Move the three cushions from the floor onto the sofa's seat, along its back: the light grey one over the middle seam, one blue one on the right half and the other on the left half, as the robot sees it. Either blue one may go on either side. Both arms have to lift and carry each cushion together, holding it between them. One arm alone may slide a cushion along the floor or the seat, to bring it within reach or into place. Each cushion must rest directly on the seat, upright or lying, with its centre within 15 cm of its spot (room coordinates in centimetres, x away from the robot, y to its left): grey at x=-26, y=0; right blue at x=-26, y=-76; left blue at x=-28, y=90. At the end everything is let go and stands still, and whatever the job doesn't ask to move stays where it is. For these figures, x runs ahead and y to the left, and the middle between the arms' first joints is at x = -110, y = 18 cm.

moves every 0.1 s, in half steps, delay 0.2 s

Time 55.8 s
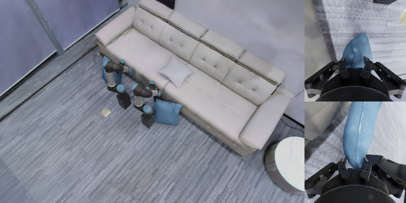C563 R505999585519584448489450414059 L362999713468595501437480425059

R481504527 L514504482
R481504527 L514506482
R483504531 L514506482498498501490
R483504528497500500490 L515508483
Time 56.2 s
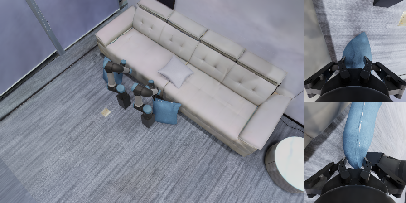C563 R502999590518583448489449415059 L365999711468595500438479425058

R482504529 L514508482
R482504529 L514508482500498500490
R482504529 L514506482
R485504527 L515506483
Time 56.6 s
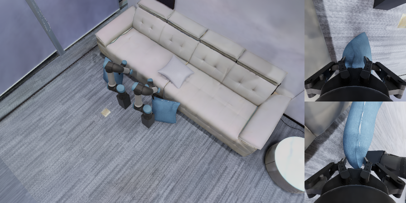C563 R498999594518583447489448415059 L368999708468595500438479424058

R486506528497502500490 L513508485500498503490
R487508530 L513510485
R487510533 L512510483
R487510530497500500490 L512510483
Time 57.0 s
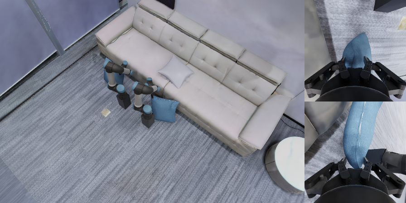C563 R496999599518582446488448416059 L371999707467595501439480423058

R491510522 L507508487
R492508519 L506508488500500503490
R493508518499500498490 L504508489
R495508519 L506508488
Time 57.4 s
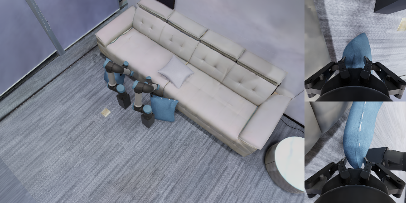C563 R494999603519582446488447416059 L373999705467594501440479423058

R497508515 L504508489
R498506511 L503508490
R499504508497500500490 L501508492
R499504506497500500527 L498506491498498501527
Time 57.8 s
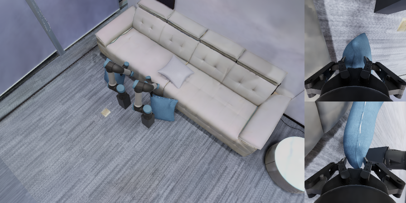C563 R493999606520581445487447416058 L374999704466594501439479423058

R501502504499500498527 L498506491498498501527
R500502503500500500527 L497506492498498501527
R501502502500500500521 L497508492498500501521
R500502500498500501510 L496506495498500501508
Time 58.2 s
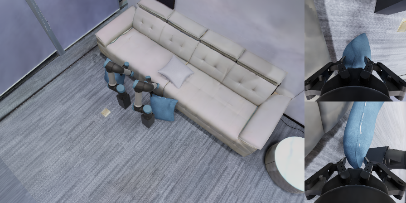C563 R493999607520581445487447417076 L374999704466594501440479423077

L498504497
hold
hold
hold
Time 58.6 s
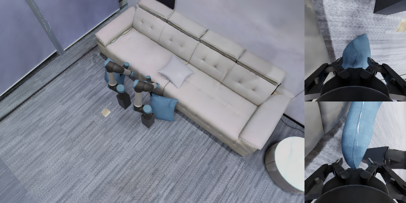C563 R493999607520581444487446417085 L374999703466594500440478423085

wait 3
R493470520 L510474500
R488440540 L518448501
R484402548502506499500 L527418502
R485386539503510500500 L527410502
R488370527504514499500 L522402503500498497500
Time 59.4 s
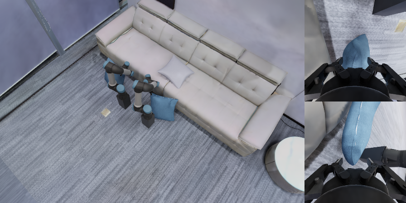C563 R491999612519581444487446417085 L376999703465594500440478423085

R490368520504514499500 L517400502
R494368515504516499500 L514398502
R494368515504518499500 L514398502500498497500
R496414511503512500500 L510434503
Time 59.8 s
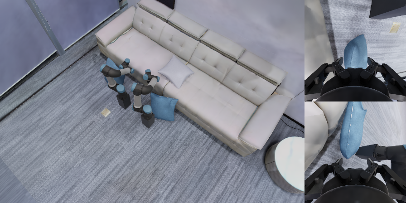C563 R489999616514581444479447418085 L379999703466594499441478422085

R498462504 L507470502
hold
hold
hold
